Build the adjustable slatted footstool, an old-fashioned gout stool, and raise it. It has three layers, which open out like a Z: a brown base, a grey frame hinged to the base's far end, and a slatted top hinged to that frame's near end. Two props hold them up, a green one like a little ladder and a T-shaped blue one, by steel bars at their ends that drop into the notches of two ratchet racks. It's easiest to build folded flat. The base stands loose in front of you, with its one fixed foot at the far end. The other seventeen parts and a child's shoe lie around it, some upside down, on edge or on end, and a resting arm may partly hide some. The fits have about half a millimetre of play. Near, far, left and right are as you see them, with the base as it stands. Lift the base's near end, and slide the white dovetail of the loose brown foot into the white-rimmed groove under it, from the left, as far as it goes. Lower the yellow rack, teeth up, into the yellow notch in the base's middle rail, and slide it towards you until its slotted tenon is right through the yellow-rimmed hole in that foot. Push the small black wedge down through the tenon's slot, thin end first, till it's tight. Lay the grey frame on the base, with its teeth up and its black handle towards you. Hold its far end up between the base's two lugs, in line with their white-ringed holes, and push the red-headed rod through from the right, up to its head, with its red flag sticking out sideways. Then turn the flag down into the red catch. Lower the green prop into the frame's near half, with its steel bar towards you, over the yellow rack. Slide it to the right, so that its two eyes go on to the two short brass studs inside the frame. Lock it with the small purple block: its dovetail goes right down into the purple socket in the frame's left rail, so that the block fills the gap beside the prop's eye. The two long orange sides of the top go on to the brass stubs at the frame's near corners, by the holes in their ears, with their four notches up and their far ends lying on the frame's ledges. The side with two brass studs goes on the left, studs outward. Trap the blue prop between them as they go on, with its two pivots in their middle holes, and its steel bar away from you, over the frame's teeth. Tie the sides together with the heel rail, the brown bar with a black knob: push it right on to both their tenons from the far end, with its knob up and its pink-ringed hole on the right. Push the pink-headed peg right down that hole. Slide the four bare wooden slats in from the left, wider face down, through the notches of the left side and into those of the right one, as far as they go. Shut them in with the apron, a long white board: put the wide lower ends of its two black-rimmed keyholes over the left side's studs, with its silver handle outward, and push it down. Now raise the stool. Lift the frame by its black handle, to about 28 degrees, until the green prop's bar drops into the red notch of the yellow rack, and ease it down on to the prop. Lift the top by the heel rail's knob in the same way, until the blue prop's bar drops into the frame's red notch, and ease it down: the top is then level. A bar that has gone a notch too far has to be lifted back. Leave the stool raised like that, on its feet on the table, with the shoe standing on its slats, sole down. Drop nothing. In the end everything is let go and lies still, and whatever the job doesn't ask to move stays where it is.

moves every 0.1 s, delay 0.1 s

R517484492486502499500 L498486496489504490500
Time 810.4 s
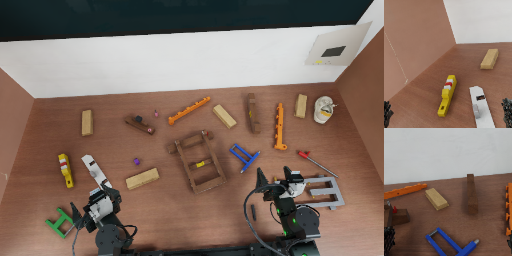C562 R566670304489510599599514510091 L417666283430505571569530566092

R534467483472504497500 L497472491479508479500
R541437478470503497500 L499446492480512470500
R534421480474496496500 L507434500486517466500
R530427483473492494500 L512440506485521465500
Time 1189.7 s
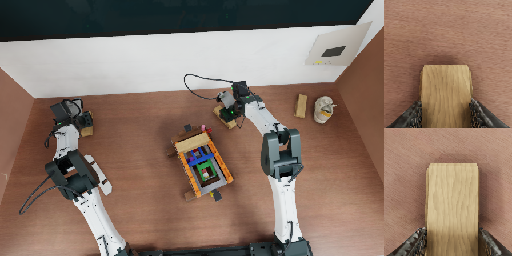C562 R537712382473590533582504557037 L371713381486574565597499522038

R484420500509501502490 L525441477505510502490
R488425507512502502490 L515444491508508503490
R489427506513502503490 L513445494509509504490
R490433500510503502490 L517451489508509503490
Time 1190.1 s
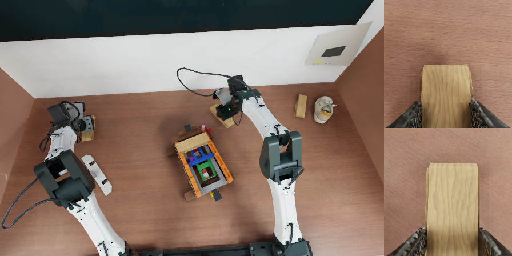C562 R531699380472590534582503558037 L379704372491575565599499515038

R492442498508503501490 L516457489507508502490
R486439497509503502490 L516451490508509503490
R483435495509503502490 L518448488509510503490
R481431491509504502490 L522447483509511503490
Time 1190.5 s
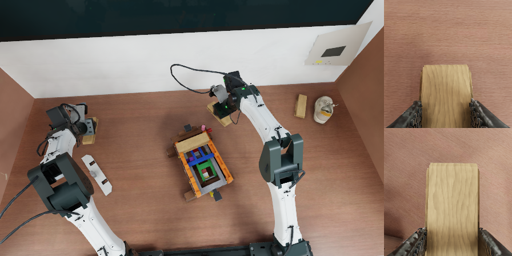C562 R526692375474591532582504557037 L386700365497576565600498507038

R485435496510503503490 L517451489509509503490
R484437494511504503490 L517451489509509503490
R483441490510504503490 L519453486508509502490
R479441485508505502490 L523454481507510502490
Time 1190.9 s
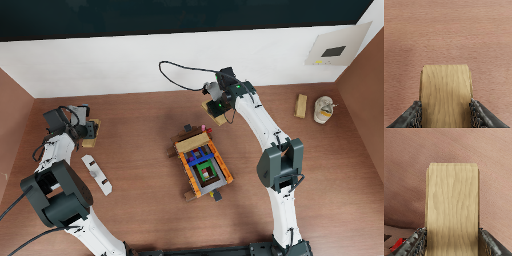C562 R519682371474590535583502556037 L393692358502575566600499499038

R482447488508504502490 L518456487507509502490
R481449489509505503490 L510463496507507502490
R482450487508505503490 L504472503507504501490
R478449482508506503490 L502479504505503501490
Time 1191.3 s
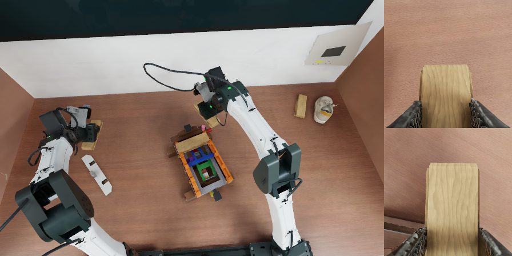C562 R510676364475591534584502555037 L398686354505574567600499493038

R481451487509505504490 L501480504505502501490
R480453486509505504490 L500479505506502501490
R480457484508506504490 L500479505506501501490
R476459481508506504490 L499479505505501501490
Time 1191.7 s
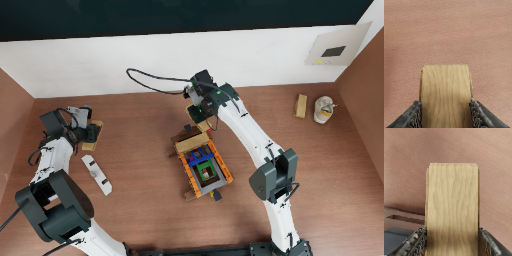C562 R501672357476591535584501554037 L398686353507574567600499492038

R480460485508505504490 L498482504505501501490
R480464484508506504490 L498488504503500501490
R480468484508507504490 L497492504
R477470481508507504490 L497494503
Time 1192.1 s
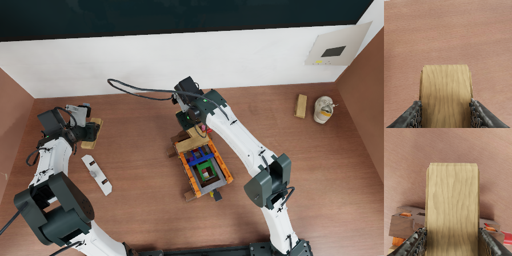C562 R491670349477590536585501552038 L399683354507572569600499491038

R482472484507506504490 L497495503
R483480485506506504490 L498498501
R483486485506507503490 L498499501
R479491482505507503490
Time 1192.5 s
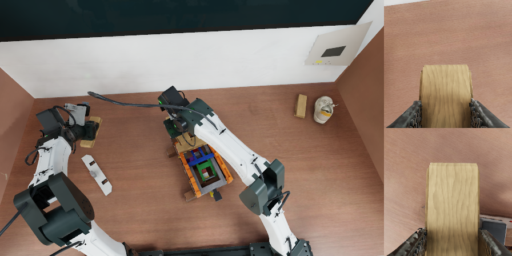C562 R482670342477590538586500550038 L398681355506571570600500491038

R483488485505506503490
R483494487505506503490
R484501489505506503490
R482508486504506502490
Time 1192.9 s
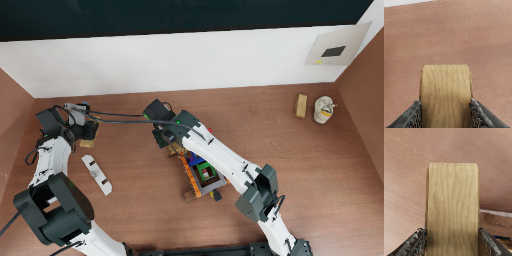C562 R473672335477589540587500549038 L398681355506571570600500491038

R486505488503506502490
R486509490503506502490
R486517493503506501490
R484526490503506500490
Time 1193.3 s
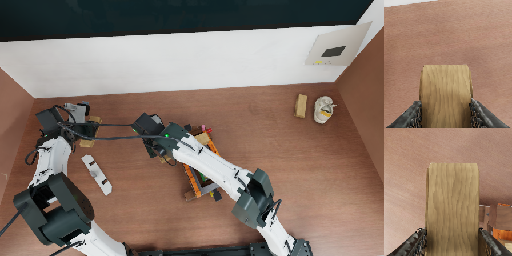C562 R466676328476588542588502547038 L398681355506571570600501491038

R487525492502505499490
R489531492501505499490
R490533495502505499490
R489537494502505499490
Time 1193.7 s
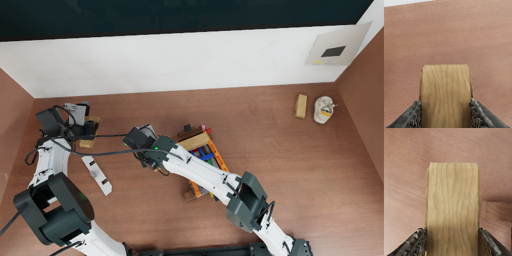C562 R459684323476587543589502546038 L398681355506571570600501491038

R493532495501505498490
R494534496501504498490
R495532499502504500490
R496532500502504499490
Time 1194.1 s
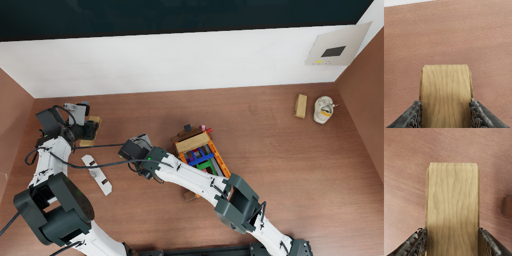C562 R454694320476587543589502545038 L398681355506571570600501491038

R499531499501504498490
R501521502502504499490
R503517504502503499490
R504514506503503500490
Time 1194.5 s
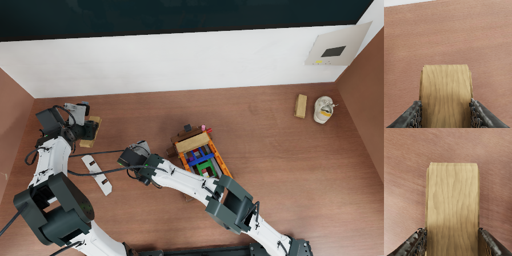C562 R453702317478588542590502543038 L398681355506571570600501491038

R504515506502503499490
R506517505502502498490
R505515504502502498490
R505513504502502499490
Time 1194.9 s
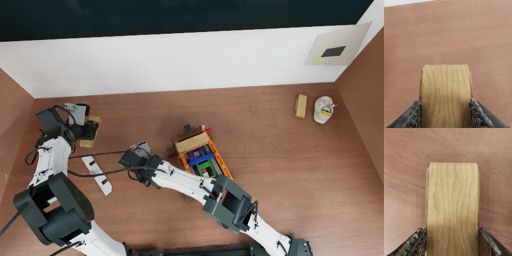C562 R453706318478588543590502543038 L398681355506571570600501491038

R505513505
R505513505
R505512505
R505509505502502499490
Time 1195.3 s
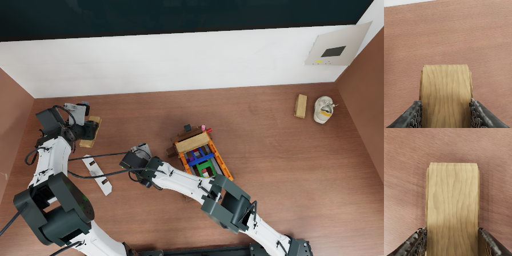C562 R453708318478588543590502543038 L398681355506571570600501491038

R505506505
R505504505
R505504505
R505503505
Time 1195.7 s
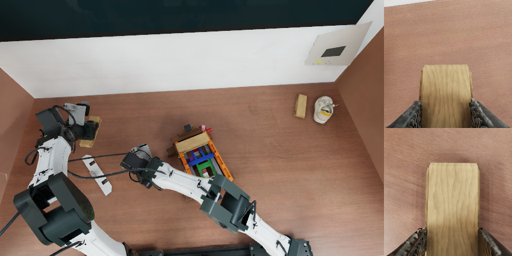C562 R453709318478587543590502543038 L398681355506571570600501491038

R505502504
R504500504
R502499504
R501498503
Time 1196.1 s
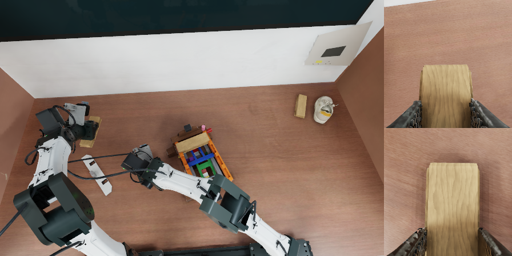C562 R453710318479587545591500542038 L398681355506571570600501491038

R501498502
hold
hold
hold
R499498500
R499498500
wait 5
R499498501
hold
hold
R499498500
hold
R499501500
R499504500
R499507500
R500510499
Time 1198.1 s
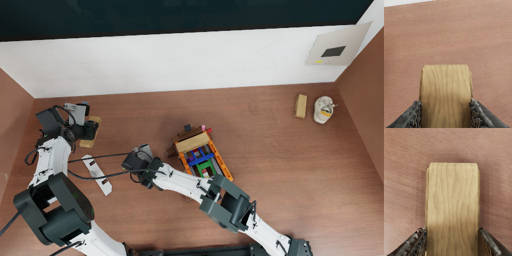C562 R453710319478586545591501542037 L398681355506571570600501491038

R502511498
R504512498
R504512498498500497490
R504511498
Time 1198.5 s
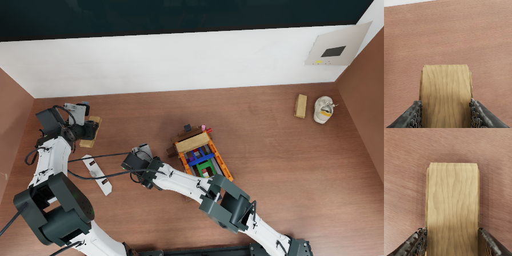C562 R452710319477586546591502542037 L398681355506571570600501491038

R503511498
R503510498
R503510498
R502508498
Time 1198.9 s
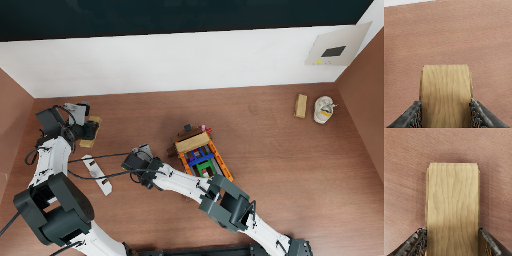C562 R453712318479587545591501542037 L398681355506571570600501491038

R501504499
hold
hold
R499500500500500501514
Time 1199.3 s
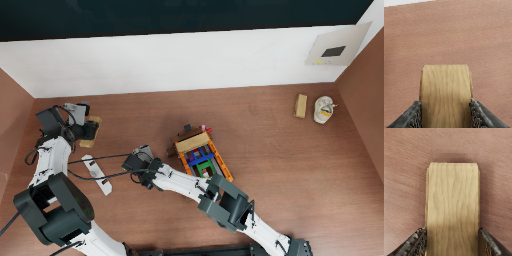C562 R453713318479587545591500542037 L398681355506571570600501491038

R499500500500500501514
R499500499500500500512
R499500499
hold
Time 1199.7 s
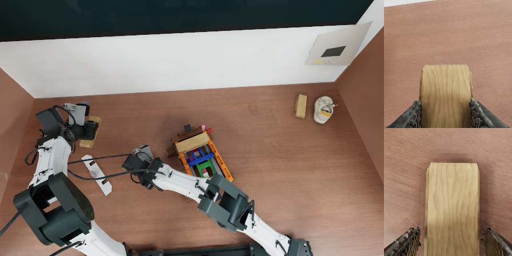C562 R453713318479587545591500542050 L398681355506571570600501491038

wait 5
R501492498 L513501492500506500490
R502484496 L526501484500511500490
R502476495 L538502476500516500490
R499474498502500503500 L534495480501514501490
R499463498504499505500 L538486482503516502490
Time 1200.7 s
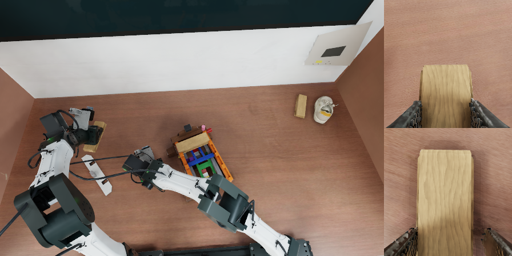C562 R456714317483589543591497541050 L404685350513573567599498483038

R502452496506498506500 L542486480504518502490
R505444494508498507500 L548490474503520501490
R503451496508498507500 L537492480503516501490
R510453495510498506500 L537492480503516501490
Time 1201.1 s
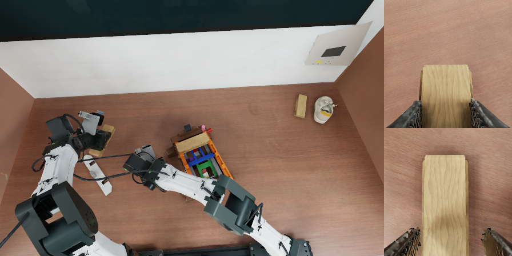C562 R457705316479586546591501541050 L415683344522573565595499469038

R519455492512497506500 L540493477503517501490
R527451490514496505500 L547493473502520501490
R519454493512496504500 L538492480503517501490
R522456493513497504500 L537492480504517501490
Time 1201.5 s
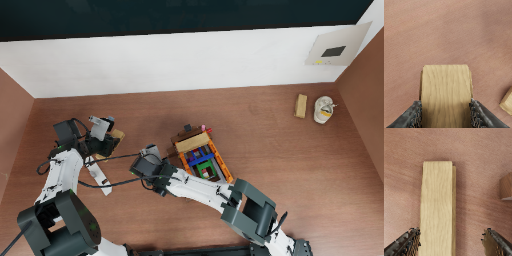C562 R463695314473580553590502543050 L425683339531573561590498456038

R527461491514497505500 L540494476503517501490
R536462486515497504500 L547495471502520500490
R526466490512498503500 L536494478503516500490
R528468489512498503500 L535494478504516500490
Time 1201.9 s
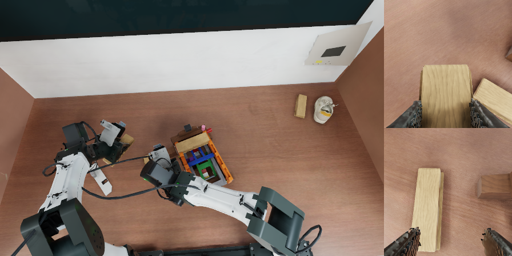C562 R471687312467572561590503544050 L436682333539573556583498444038

R533472488513498503500 L539496475503517500490
R541473484514498503500 L546496470503519500490
R530474489512499502500 L536495478503516500490
R531478488511499502500 L535496477503516499490
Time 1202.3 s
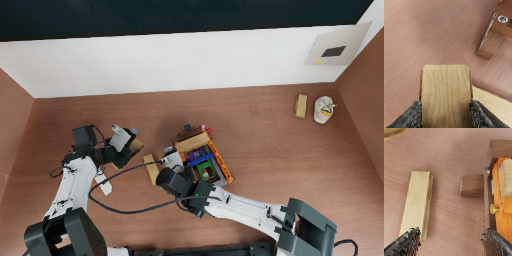C562 R481681308463564568589503545050 L446682327546573550574499433038

R535484486512500503500 L537497475503517499490
R544485483513500503500 L545497469502519499490
R533485488511500502500 L535496476503515499490
R533488488510500502500 L534496476503515499490
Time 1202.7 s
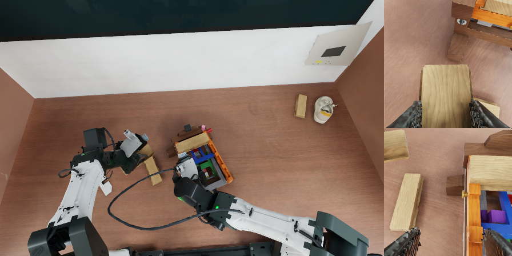C562 R491678305461555574589503545050 L457682321553573542563499423038

R536493486511500502500 L536498473502516499490
R544496483512501502500 L543499468501518498490
R533494488510501501500 L533498475502514498490
R531497489509501501500 L527503481502512498490
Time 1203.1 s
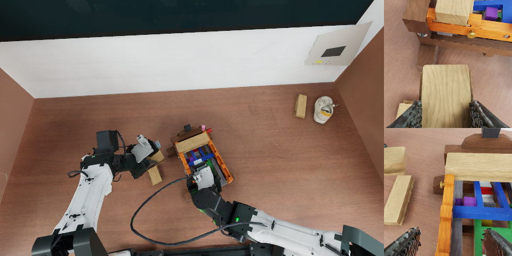C562 R502678301459546579589503545050 L467682315558573535552499414038

R530500489509501501500 L523508484502510498490
R532503488509501501500 L523510484501509498490
R528502490508501501500 L521509485501508498490
R524501491507501500500 L518508487501507498490
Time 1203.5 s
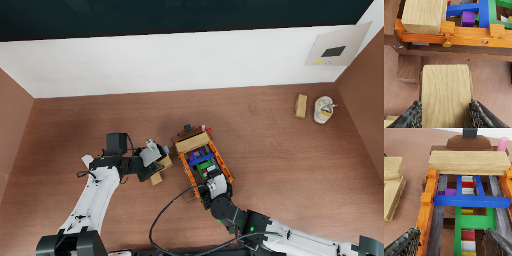C562 R511678298459539582590503544050 L472684313561573531546500411038

R518500493505501500500 L514506488500505498490
R511499495504500499500 L514504491500504498490
R507498497503500499500 L514503493500503498490
R505498497503499500500 L514503494500503497490
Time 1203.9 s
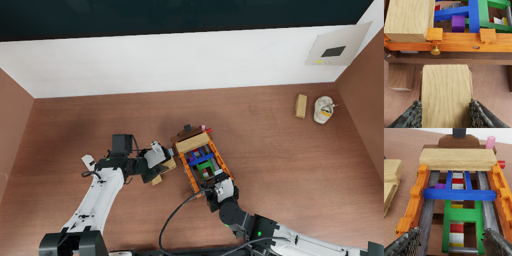C562 R514679297459537584590502543050 L476685313562573530542502409038

R505498497 L513504493498502497490
R504499497 L512505493498501497490
R504499497 L513505493497501497490
R503499498 L510506492497501498490
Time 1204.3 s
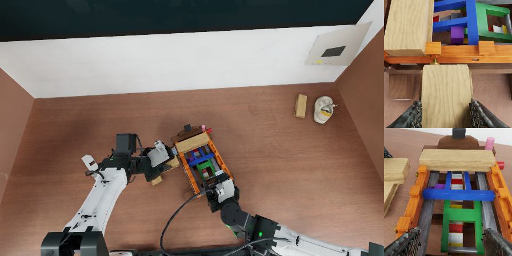C562 R515679297459536584590502544050 L478684314563571531541503409038

R502499499 L507506492497501498490
L505507492497501498490
L504507492497501499490
L504507492497501499490
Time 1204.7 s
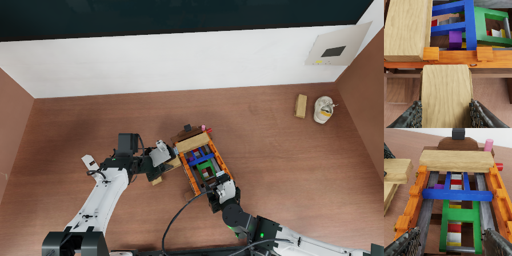C562 R515679297458535584590501544050 L479684314563571531542502409038

L504507492498501499490
L504506493
L503503495
L502500498
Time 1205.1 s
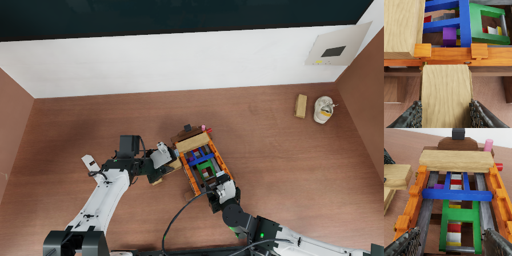C562 R515679297458535584590501544050 L480686312563572529541500409038

hold
hold
hold
hold
L502497500500501499490
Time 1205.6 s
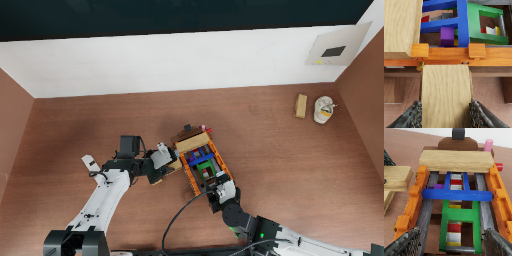C562 R515679297458535584590501544050 L480686312564572528541500409038

L503496501501501498490
L504496501
L504496501
L503497501
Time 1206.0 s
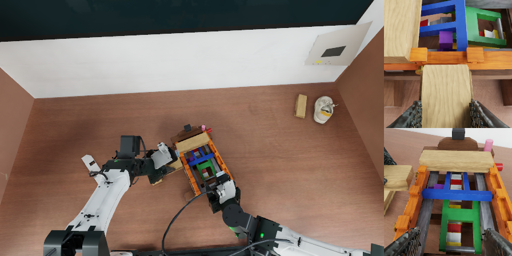C562 R515679297458535584590501544050 L481686312565570528540499408038

L501498501
L500498501
L500498501
L500498501
L500498501
L500498501
L500498501
L500498501
L500498501
L500498501
L500498501
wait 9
L501500501
L502501502
L502501502
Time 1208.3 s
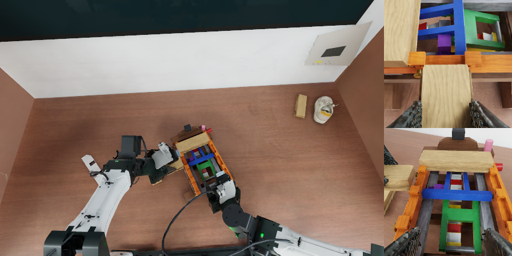C562 R515679297458535584590501544050 L482685312566570528540500408038

hold
hold
L499502501
L499502501
L499502501
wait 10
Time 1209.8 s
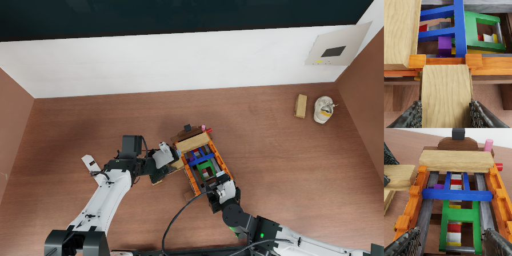C562 R515679297458535584590501544050 L482685312565570528540500408038

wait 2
L502500500500501499490
L503499500
L505499501
L506498501
L506499500
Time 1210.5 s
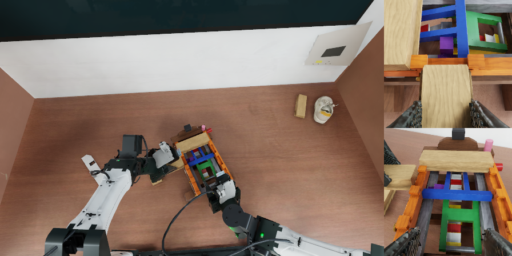C562 R515679297458535584590501544050 L483685313565570528540500408038

L505499500
L505499500
L505499500
L505499500
L504499500
L504499500
L504499500
L505498499500501498490
L506498498500502498490
L506498498500502498490
L505498498500502498490
L505498498500502498490
L505498498500502498490
L505498498500502498490
L505498498500502498490
L505498498500502498490
L505498498500502498490
L505498497
L505499497499502498490
L506499497
L506499497
L505499497
L505499497
L505499497
L505499497
L505499497
L505499497
L506499495499503498490
L507499493498503498490
L507499493498503498490
L506499493498503497490
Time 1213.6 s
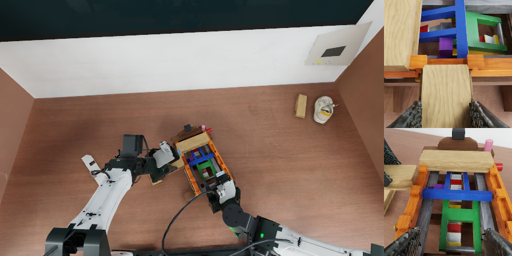C562 R515679297458535584590501544050 L484685313566570528539499408038

L504499494498502498490
L503500494498502498490
L503500494498502498490
L503500494498502498490
L503500494498502498490
L503500494498502498490
L503499495499502498490
L503499495499502498490
L503499495499502498490
L503499496
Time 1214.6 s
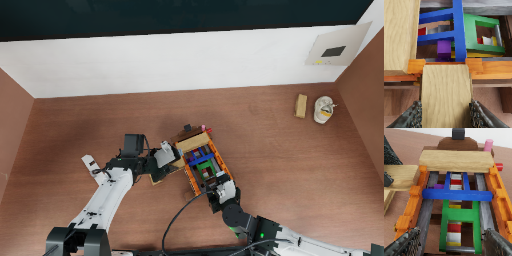C562 R515679297458535584590501544050 L484685313566570527539499408038

L501500500500501499490
L500501503501499499490
L500501503
L500501502
L509501505501500499490
L518501508501500498490
L525501510
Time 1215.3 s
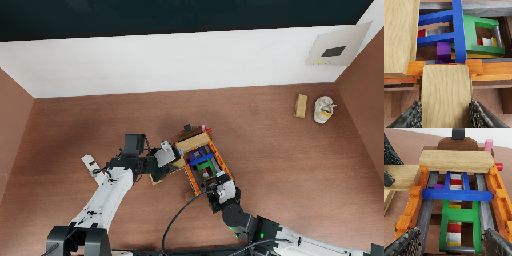C562 R515679297458535584590501544050 L486685314567569527538499408038

L528500512
L533500514
L536499516
L536499516
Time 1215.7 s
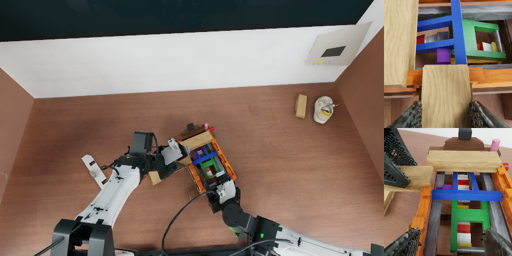C562 R515679297458535584590501544050 L492685316566570527539499408038

L537498517
L528499513
L527499513
L526498513
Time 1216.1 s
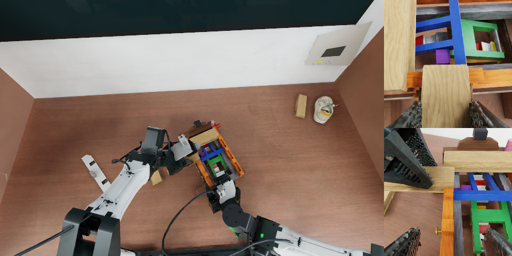C562 R515678297458535584590501544050 L498685319566570527539499408038

L528498513
L524498511
L521498510
L521499511
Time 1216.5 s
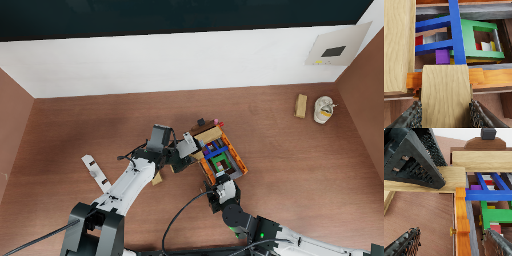C562 R515678297458535584590501544050 L502685321566571527539498408038

L522499511502499499490
L522499511
L522499511501499500490
L522500511
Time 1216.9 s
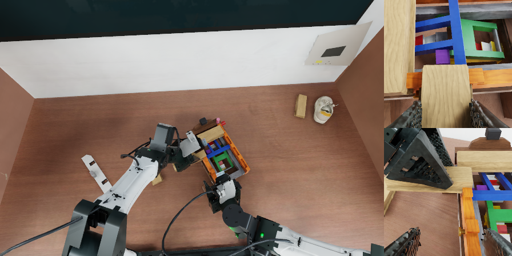C562 R515678297458535584590501544050 L504685322565571527540498408038

L520500510
L516500508
L514500507
L514500507
